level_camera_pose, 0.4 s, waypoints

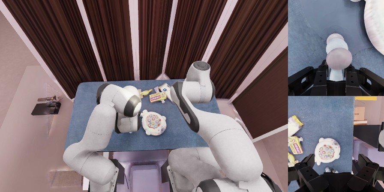R 245 831 438, 0 100 -2, 2 -2 -100, 85. L -87 1278 455, -2 100 -3, 94 1 -33, 24. Camera 1327, 1 86 51, 100 -1 0
R561708360500600498502498400085 L478819364498600497594501467024

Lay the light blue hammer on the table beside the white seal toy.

L479824365499600499594500467000
